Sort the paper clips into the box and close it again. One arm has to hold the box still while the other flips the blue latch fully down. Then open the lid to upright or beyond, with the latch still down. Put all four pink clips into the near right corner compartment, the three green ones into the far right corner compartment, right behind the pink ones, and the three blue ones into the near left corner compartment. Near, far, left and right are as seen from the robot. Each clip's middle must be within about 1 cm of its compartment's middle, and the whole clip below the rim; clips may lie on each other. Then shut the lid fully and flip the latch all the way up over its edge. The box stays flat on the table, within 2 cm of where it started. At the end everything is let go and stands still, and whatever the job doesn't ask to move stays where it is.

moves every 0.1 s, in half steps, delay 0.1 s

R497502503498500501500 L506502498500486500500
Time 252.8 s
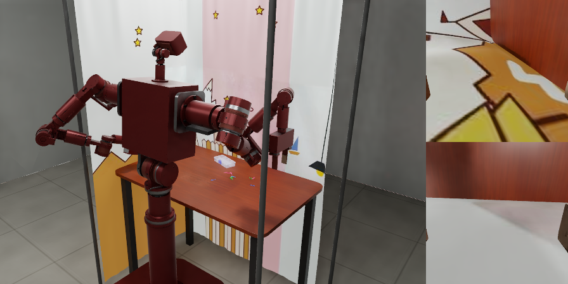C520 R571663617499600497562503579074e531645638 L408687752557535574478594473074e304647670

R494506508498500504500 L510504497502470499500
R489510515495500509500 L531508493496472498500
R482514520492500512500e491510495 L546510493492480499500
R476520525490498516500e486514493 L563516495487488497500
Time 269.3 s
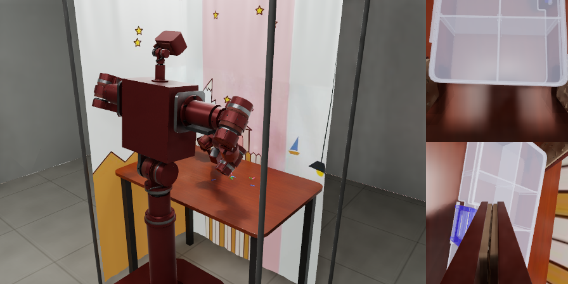C520 R512709746514575565543437564000e527653632 L506714761540584464430503429064e423643741

R487500487
R486506486
R486510486
R488512489e484516487
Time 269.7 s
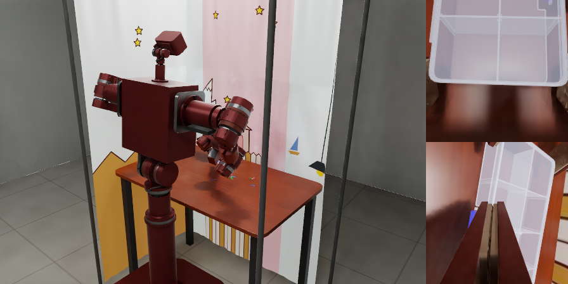C520 R509710744513575564543437565000e526655630 L506714761540584464430503429064e423643741

R490514490e483514488
R491516492
R493516495
R496512498
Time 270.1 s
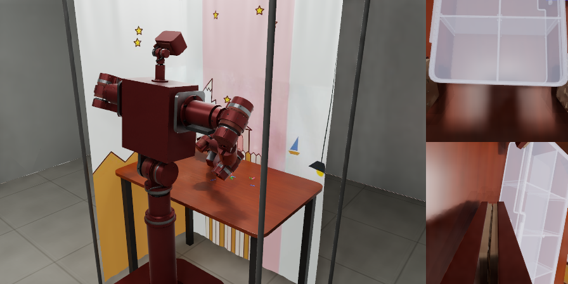C520 R508713742514575564543437565000e524657628 L506714761540584464430503429064e423643741

R499508498
R500504500
R500504500
R503494495
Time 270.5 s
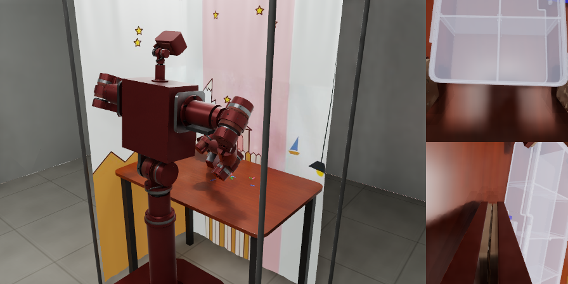C520 R508714742514575565543436564000e525658628 L506714761540584464430503429064e423643741

R505482488
R511486475
R518494465
R519500479e498526473
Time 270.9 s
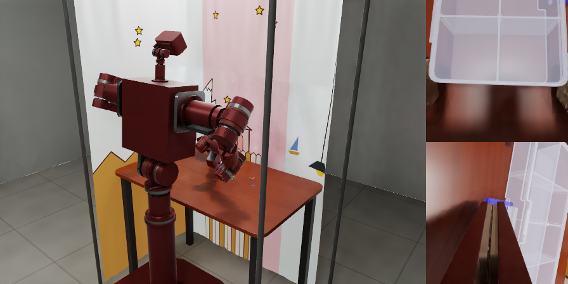C520 R509712737513575564543437565000e527660625 L506714761540584464430503429064e423643741

R517500496e486514486
R508500504
R508500506
R505500503
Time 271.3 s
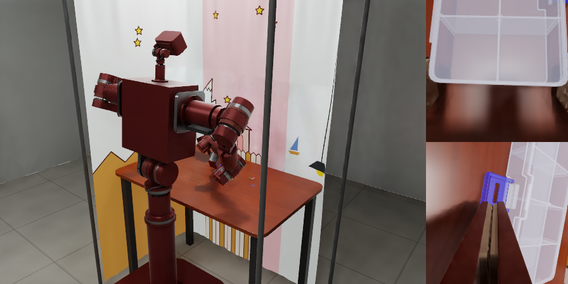C520 R512712737514575564543437565000e527662623 L506714761540584464430503429064e423643741

hold
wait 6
R503500503
R508500506
R508500506
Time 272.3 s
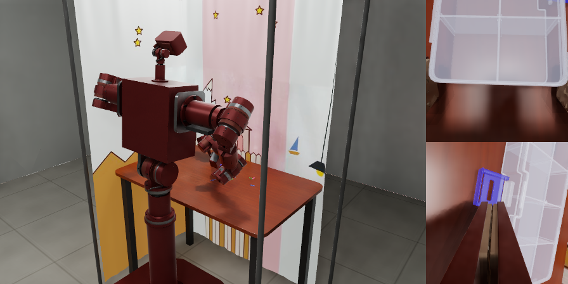C520 R513712738514575564543437565000e527661623 L506714761540584464430503429064e423643741

R508500506
R507498505
R503498503
R503488503
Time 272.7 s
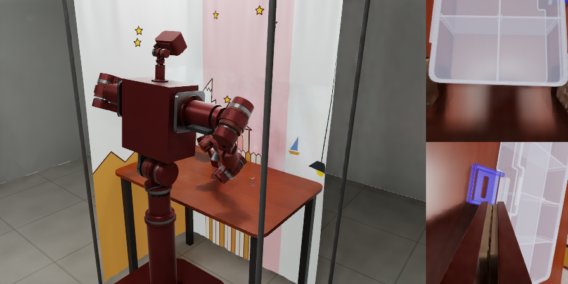C520 R514712739513576564543437565000e528661624 L506714761541584464431503428064e423643741

R504476505 L497502500
R509468508
R512464511 L497504500
R503474503 L496502498
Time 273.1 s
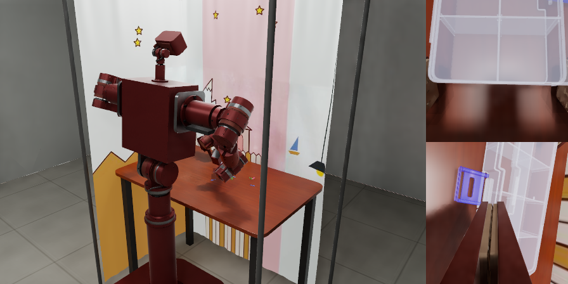C520 R515706740513576564543438565000e529660625 L507714762541584465432503427064e423643741

R492488494 L496500498
R487510487
R483526483 L499500498
R490518488
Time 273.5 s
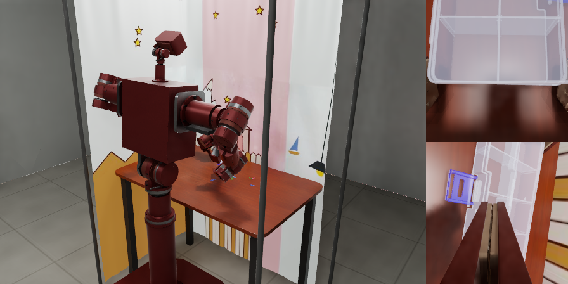C520 R513707738514575564543437565000e529660625 L506714761540584464430503428065e423643741

R497506497
hold
hold
hold
L498498501502500499514
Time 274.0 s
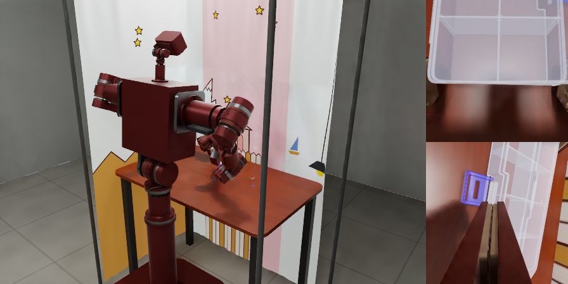C520 R513708738513576564543437565000e528661624 L506714761540584464430503428065e423643741

L498498501502500499507
R503502500 L495502504
R504504502 L494500508
R503504500 L492498506
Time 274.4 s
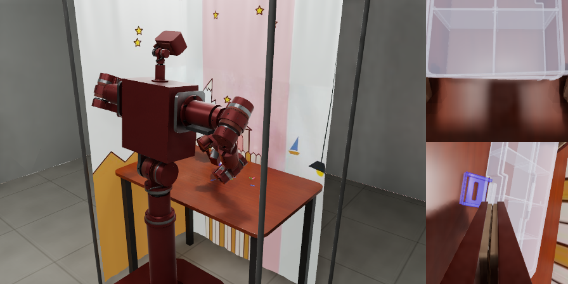C520 R513708738513575564543437565000e528661624 L505715761540584464430503429072e422644741

R501502502 L494500505
hold
hold
hold
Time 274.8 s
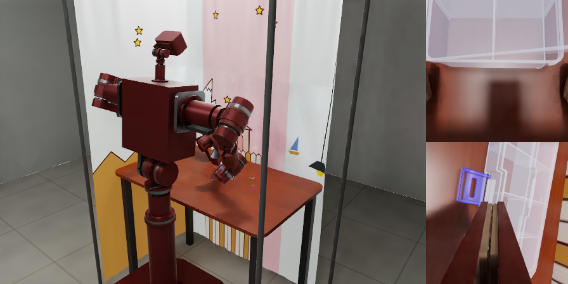C520 R514708738514575564543437565000e528661624 L504715762540585464430503429072e421644741

hold
hold
hold
hold
R501502502 L500498500501500502479
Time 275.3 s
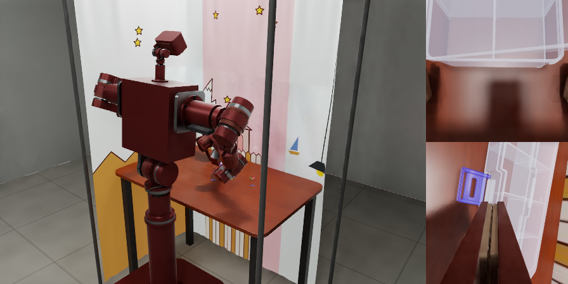C520 R514708738514575564543437565000e528661624 L504715762540585465430503429072e421645741

R504504502502498499500 L500498500501500502479
R508502506 L500500500500500500488
R512500511 L500500500500500500488
R513488513 L500500500500500500488
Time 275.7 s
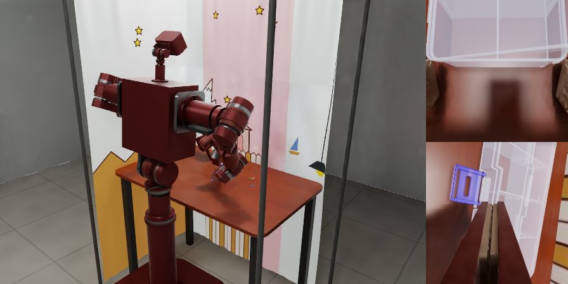C520 R515708739514575565542436565000e529660624 L504714762540585465430503429064e421645741

R513480513
R518468516
R524460517
R535462520498500501500
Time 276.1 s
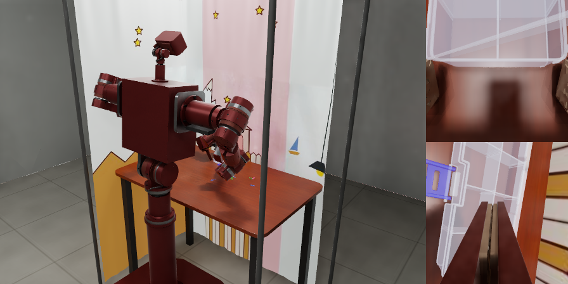C520 R518704742514575565542436565000e531658627 L504714762540585465430503429064e421645741

R545470523
R545482523498500501500
R538492521
R527496520
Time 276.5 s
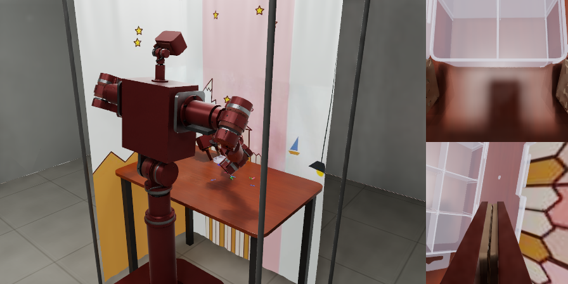C520 R527698747513576564542438566000e535652631 L504714762540585465430503429064e421645741

R518500516498500501500e510478515
R508500506e509484511
hold
hold
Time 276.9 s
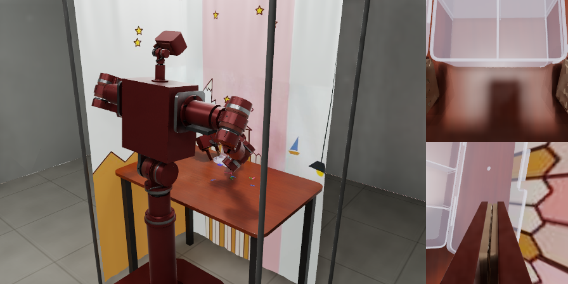C520 R530698749512576564543438566000e537649633 L504714762540585465430503429064e421645741

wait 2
R501502494498494494514
R500504490495488491514
R498508476490476482506
R498510463487464475500
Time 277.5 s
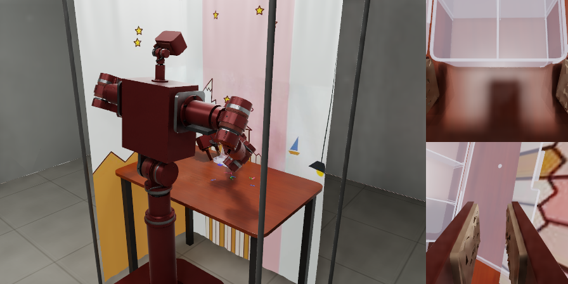C520 R530698747512577562534438571014e538650632 L504714762540585465430503429064e421645741

R498514450482448468500e551496484
R497518440479438463500e558492483
R500520430478428458500
R494522424477420457500
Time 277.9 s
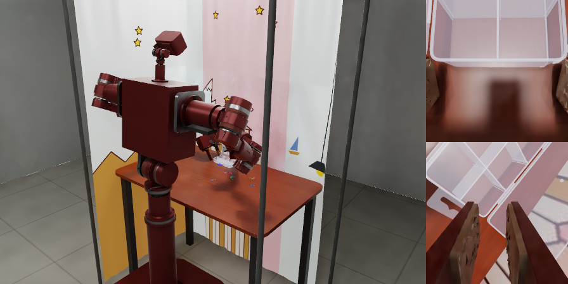C520 R528702734507584554477449583014e549648628 L504714762540585465430503429064e421645741

R496522420477414459500
R496522420477410459500
R498522422481412464500e537502472
R496522423483412467500e528510471
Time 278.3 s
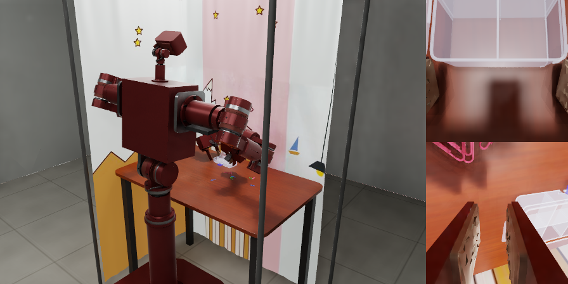C520 R527707717502591542416478550014e560646624 L504714762540585465430503429064e421645741

R495522429486420473500
R496518436487426477500
R498514447489438483500e515508480
R497512456491448486500e503520479
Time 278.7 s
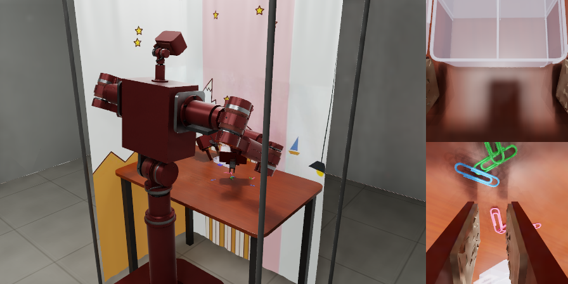C520 R526711703497595532400497498014e566646619 L504714762540585465430503429064e421645741

R497510468494466492500
R500506482497480497500
R501502492499490498500e495514491
Re491514495
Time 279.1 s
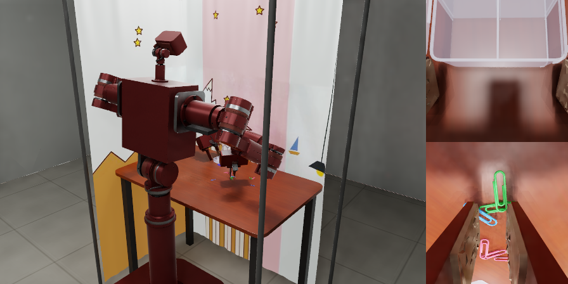C520 R525712699495596529402501479014e566648617 L504714762540585465430503429064e421645741

hold
hold
hold
R497506500500496500500
R497510500500492500500
